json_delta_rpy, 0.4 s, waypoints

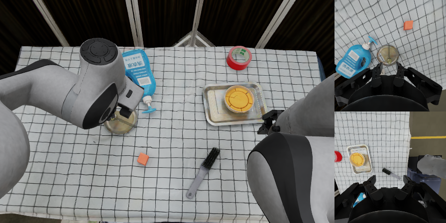R 331 -256 308, -2 -2 -100, -100 0 2, 85. L 487 153 159, 4 12 -99, -92 40 1, 43. Camera 220 -20 827, 37 0 -93, 3 -100 1

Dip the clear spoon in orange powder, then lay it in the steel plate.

{"left": {"position": {"x": 2.0, "y": -5.9, "z": -4.6}, "rotation": {"roll": -1.5, "pitch": 0.5, "yaw": 0.0}}}
